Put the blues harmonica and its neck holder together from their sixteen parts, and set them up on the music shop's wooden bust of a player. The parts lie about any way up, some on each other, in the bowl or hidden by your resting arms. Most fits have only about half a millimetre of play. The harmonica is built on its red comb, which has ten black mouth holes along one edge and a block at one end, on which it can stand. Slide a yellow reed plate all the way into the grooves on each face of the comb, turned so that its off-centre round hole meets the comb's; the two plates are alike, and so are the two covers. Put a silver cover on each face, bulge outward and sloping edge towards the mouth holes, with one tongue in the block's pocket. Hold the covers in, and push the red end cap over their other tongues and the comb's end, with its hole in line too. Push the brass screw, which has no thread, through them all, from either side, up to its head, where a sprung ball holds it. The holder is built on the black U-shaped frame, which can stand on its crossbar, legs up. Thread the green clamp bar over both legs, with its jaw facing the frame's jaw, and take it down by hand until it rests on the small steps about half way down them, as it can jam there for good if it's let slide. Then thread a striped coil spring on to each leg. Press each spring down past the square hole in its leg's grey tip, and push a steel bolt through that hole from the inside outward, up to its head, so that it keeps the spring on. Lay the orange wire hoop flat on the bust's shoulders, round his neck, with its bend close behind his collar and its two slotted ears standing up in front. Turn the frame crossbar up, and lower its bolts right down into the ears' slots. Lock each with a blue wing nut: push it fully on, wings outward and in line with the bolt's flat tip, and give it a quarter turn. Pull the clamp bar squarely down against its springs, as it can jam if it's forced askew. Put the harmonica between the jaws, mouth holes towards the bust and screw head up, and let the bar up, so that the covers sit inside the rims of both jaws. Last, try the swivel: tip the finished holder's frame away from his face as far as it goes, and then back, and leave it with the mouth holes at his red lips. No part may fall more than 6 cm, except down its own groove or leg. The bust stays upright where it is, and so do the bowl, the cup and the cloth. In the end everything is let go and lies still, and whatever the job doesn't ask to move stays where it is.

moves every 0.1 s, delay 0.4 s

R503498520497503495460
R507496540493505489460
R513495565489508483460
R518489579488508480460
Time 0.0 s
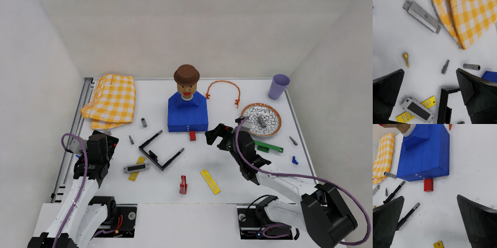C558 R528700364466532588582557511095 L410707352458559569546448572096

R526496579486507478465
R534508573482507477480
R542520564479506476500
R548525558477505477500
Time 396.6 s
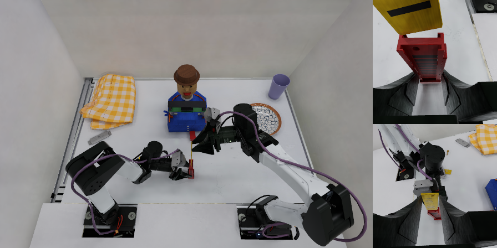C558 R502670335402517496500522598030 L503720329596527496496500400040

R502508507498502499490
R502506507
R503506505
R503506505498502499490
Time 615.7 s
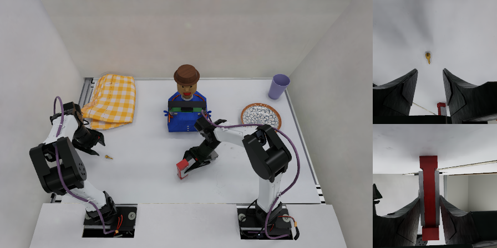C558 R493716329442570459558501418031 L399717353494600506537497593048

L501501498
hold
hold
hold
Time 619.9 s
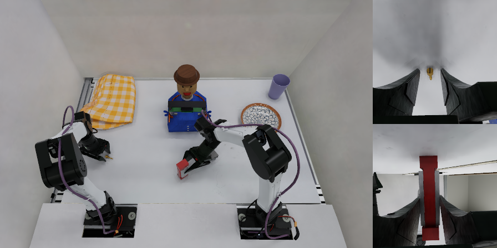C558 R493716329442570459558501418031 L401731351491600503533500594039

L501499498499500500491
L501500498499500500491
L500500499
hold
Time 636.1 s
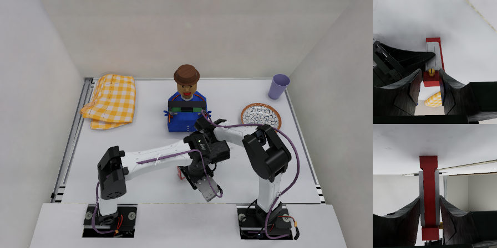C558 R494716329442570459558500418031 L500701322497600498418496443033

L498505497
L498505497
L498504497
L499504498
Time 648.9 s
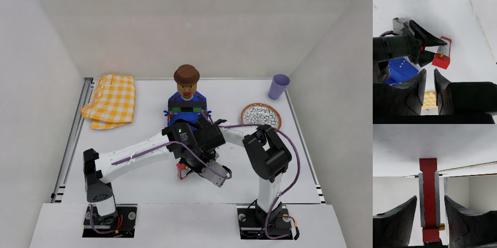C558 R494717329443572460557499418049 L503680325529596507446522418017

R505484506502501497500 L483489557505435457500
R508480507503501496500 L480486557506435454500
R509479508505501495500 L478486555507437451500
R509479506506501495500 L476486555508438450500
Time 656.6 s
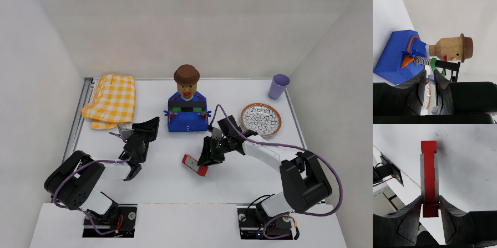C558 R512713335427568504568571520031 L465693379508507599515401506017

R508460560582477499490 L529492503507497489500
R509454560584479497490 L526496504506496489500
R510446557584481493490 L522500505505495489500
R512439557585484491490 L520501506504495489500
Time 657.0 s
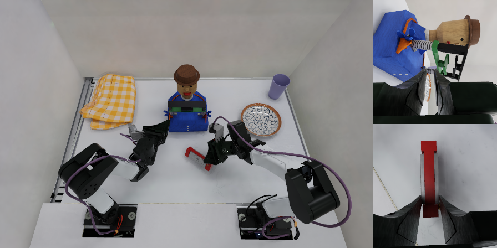C558 R518716343422559521554545571031 L477695377516505599514401503017

R513431553586487488490 L513496514505495490500
R516425550587489486490 L507493520505495492500
R518419542586493483490 L500491517504496494500
R520413538586496482490 L497492511502497495500
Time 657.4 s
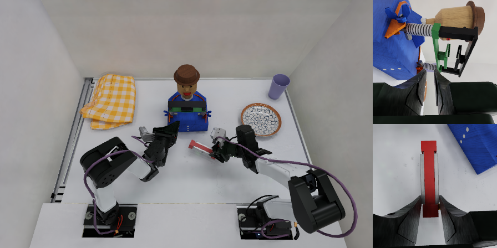C558 R523714352420547537536490593031 L487698377516501599509400499017

R520411529583498482490 L495495505501497497500
R520412523579501482490 L496497503500498497500
R515423519561502488490 L497497503500498497500
R509433516546502493490 L497497503
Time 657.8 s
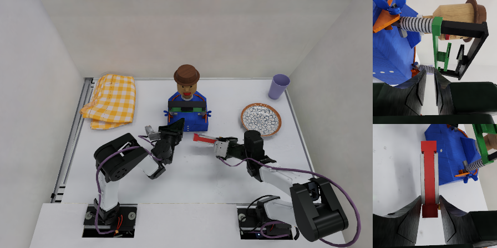C558 R528707359420533550518433572031 L491697381514496599503400495017

R506442515533503498490 L497498502
R505450513526503500490 L498498502
R505454512522503502490 L498499501
R505455511520503502490
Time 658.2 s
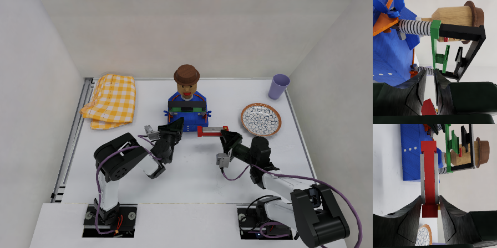C558 R532697362422519559500405531031 L490697382513495599502400495017

R505457511519503503490
R504461509516503503490
R502467508513502503490
R500474507510501503490
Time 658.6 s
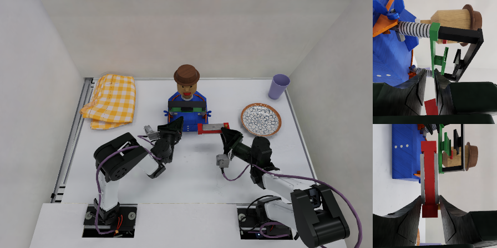C558 R532694363422516560497402521031 L490696382511495599500400495017

R500479505508501502490
R500487503505501502490
R500497501
R500503500
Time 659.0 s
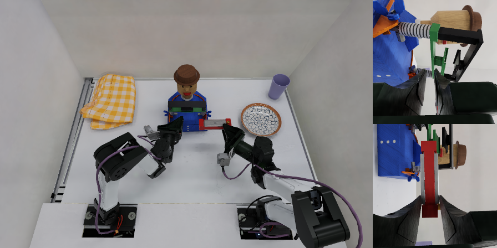C558 R533688364423509563498401511031 L490696382511495599500400495017

R500505500
R500506500
R499507500
R499507500
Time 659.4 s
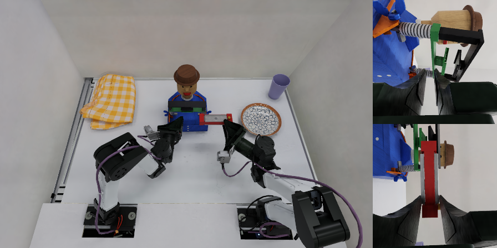C558 R533682365423503564500400504031 L490697382511495599500400495017

R500506500
R500504499
R500503499
R500503499
R501503499
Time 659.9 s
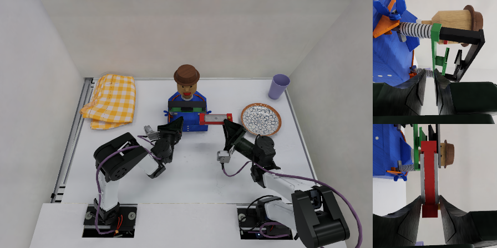C558 R533683366423503564500400504031 L490697382511496599500400496017

R500503499
R499503498
R499502498
R500503499
R501502499
R501502499
R500502499 L500500505
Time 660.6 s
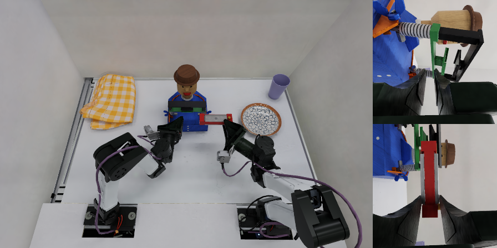C558 R533683366423503564500400505031 L490696382511495599500400495017

R499502499 L499500510501501501500
L500500513
L501501512
L505505510
L506509508498503503500
L506508510499502502500
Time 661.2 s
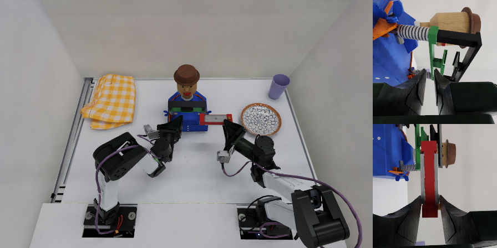C558 R533683366423504564500400505031 L489695384510494599499400494017

L505508510501502502500
L505507510
L505508510
L505507508
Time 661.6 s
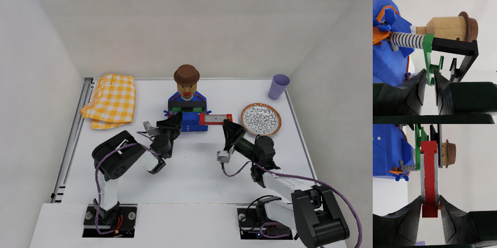C558 R533683366423504564500400505031 L489694387509494599499400494017

L505506508
L505507508
L505508507
L505509505500502502500
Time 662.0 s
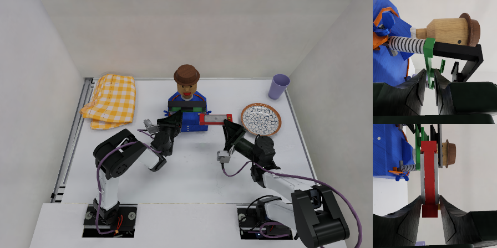C558 R533683366423504564500400505031 L489694390510493599499400493017

L505510503499502503500
L505510502499502503500
L505510502499502503500
L505510502499502503500
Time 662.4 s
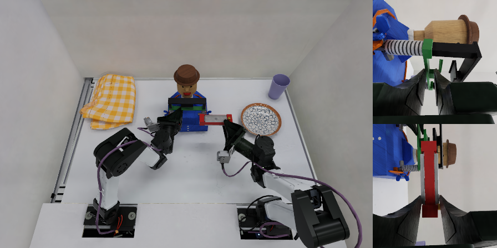C558 R533683366423504564500400506031 L489693392509492599498400492017

L504510501499502502500
L502508500
L500504500
hold
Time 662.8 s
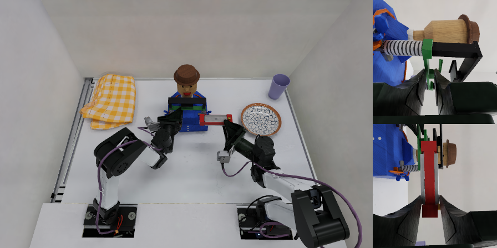C558 R533683366423504564500400506031 L489693392510492599498400492017

hold
hold
hold
hold
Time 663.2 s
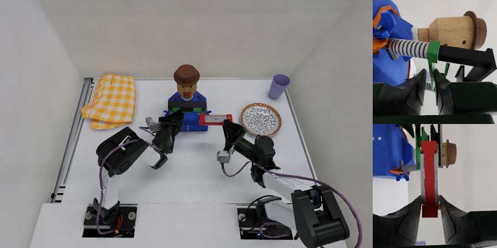C558 R533683366423504564500400506031 L490695392512493599500400493017

hold
hold
hold
L501500498500500501489
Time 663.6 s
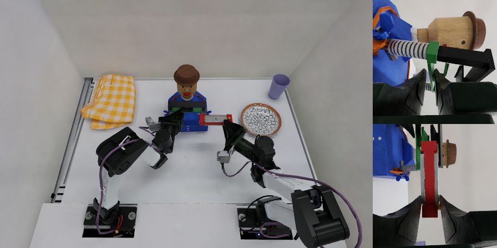C558 R533683366423504564500400506031 L490695393512493599500400493017

L503499497500501501489
L503499497500501501493
L503501497
L501500500500500501500
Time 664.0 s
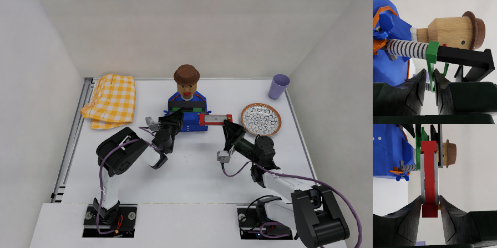C558 R533683366423504564500400506031 L490695393512493599500400493015

L500499502501500501500
L500499503
L501499504
L501498506
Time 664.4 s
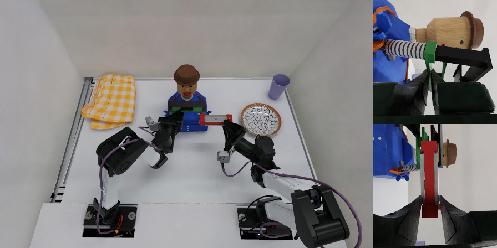C558 R533683366423504564500400506031 L490694392512492599500400492007

L501498506502500501500
L501498507499500501505
L501499507497500501500
L501499507493500501500
L501500507490500501500
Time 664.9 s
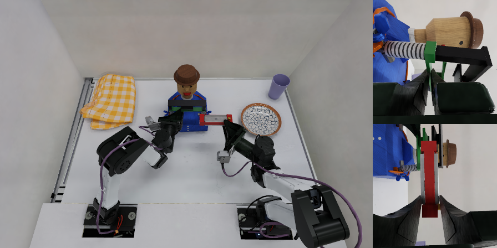C558 R533683366423504564500400506031 L490694393512491599500400491006

L501500506487501501500
L501501506486501501500
L501501504489501501500
L501501502492500501500
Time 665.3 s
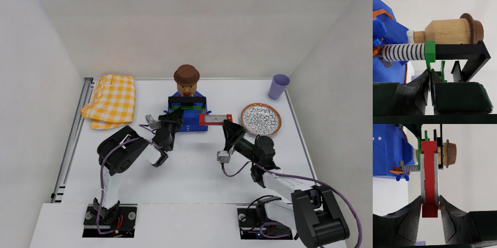C558 R533683366423504564500400506031 L490694395511491599500400491005

L501500500495500501500
L501500500496500501500
L500500499496500501500
L500500499497500501500
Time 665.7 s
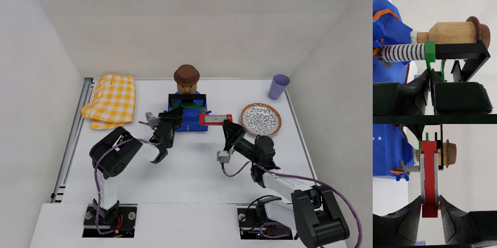C558 R533683366423504564500400506031 L490694397511500599500400500005

L500500499497500501500
hold
hold
hold
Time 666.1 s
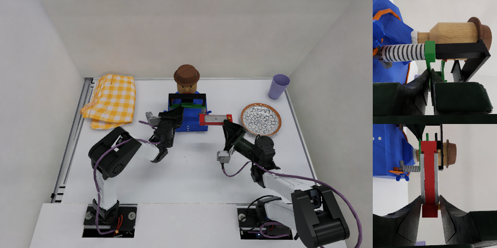C558 R533683366423504564500400506031 L491694397511502599500400502005

hold
hold
hold
L500500500500500501490
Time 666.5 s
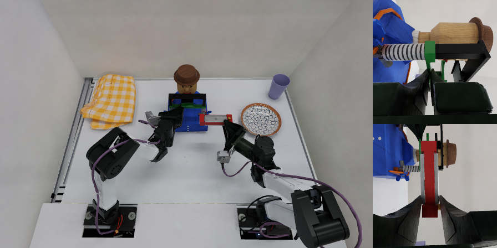C558 R533683366423504564500400506031 L491694397511505599501400504005

hold
L501505498499501502496
L502511497497501503496
L502517496496501504496
L500523496494501505496
L500528495493501506496
L499534494492501507496
L498538495492500507496
L497542496492500508496
L497544497493500508496
L498546495491501508496
L498548492489501509496
L498550490487501510496
L498549490487501510496
L497549492488501510496
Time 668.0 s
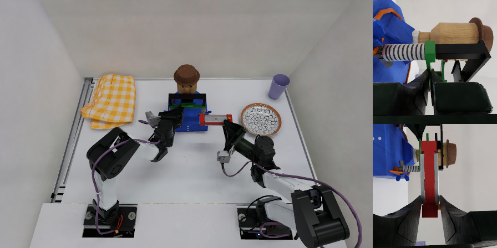C558 R533683366423504564500400506031 L491694397511504599500400504005

L496548493489500509496
L496548493489500509496
L496547493489500509496
L496547493489501509496
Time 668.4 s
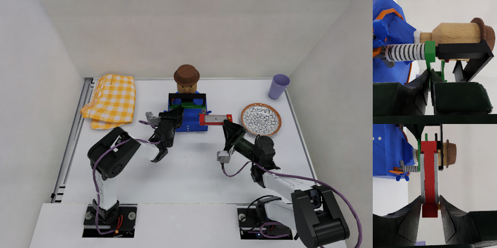C558 R533683366423504564500400506031 L491695397511504599501400504005

L497548493489501509496
L497547493489501509496
L496545493490500509496
L496538493491500508496
L497530494492500508496
L497530494492501508496
L497530494492501508496
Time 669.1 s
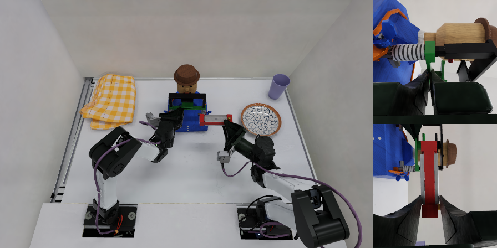C558 R533683366423504564500400506031 L490697397511506599501400506005

R500498509501501500490 L497530494492501508496
R501496519502503500490 L497530495492500508496
R497499528501504500490 L497530495492500508496
R493496535501505500490 L497530495492500508496
R488488536503507501490 L497530495492500508496
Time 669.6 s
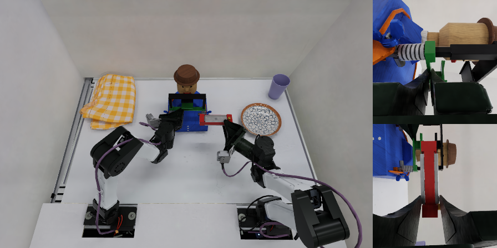C558 R533683366423504564500400505031 L490698397511506599501400506005

R484484533505508502490 L497530495492500508496
R476484524505508502490 L497530495492500508496
R474485519504508502490 L497530495492501508496
R472485514504508502490 L497530495492501508496
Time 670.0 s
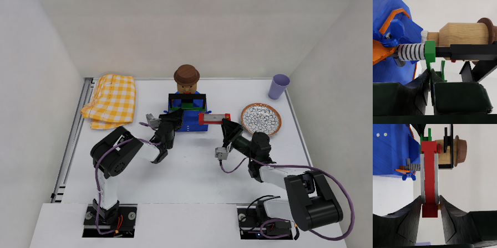C558 R533689372425508566498401511031 L490698397511506599501400506005

R471483511504509502490 L497530495492501508496
R471483510504509503490 L497530495492500508496
R472484509503509503490 L497530495492500508496
R482484510503508503490 L497530495492500508496
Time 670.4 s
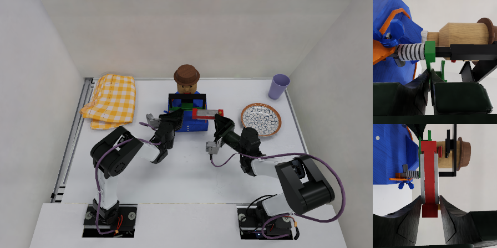C558 R525689377427509568497401510031 L490698397511506599501400506005

R486484510503508504490 L497530495492500508496
R482483506503504504490 L497530495492500508496
R478483504503502504490 L497530495492501509496
R476482503503500504490 L498530494492501509496
